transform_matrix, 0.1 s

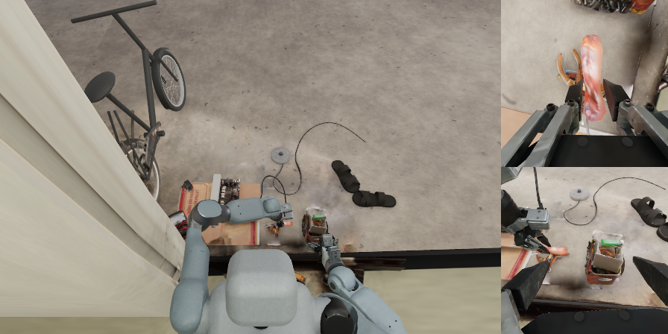R 383 -282 283, 82 9 -57, 12 -99 1, 101. L 516 -133 108, 13 -26 -96, -98 -18 -8, 26. Camera -102 11 1548, 57 2 -82, 0 -100 -2
right matrix: 0.563 0.116 0.818 0.383 0.077 -0.993 0.088 -0.282 0.823 0.013 -0.568 0.283; gripper: 0.101
left matrix: 0.152 -0.980 0.129 0.516 -0.949 -0.181 -0.258 -0.133 0.276 -0.083 -0.958 0.108; gripper: 0.026

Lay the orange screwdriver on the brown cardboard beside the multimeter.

left matrix: 0.151 -0.981 0.124 0.513 -0.950 -0.179 -0.257 -0.133 0.274 -0.079 -0.958 0.108; gripper: 0.000
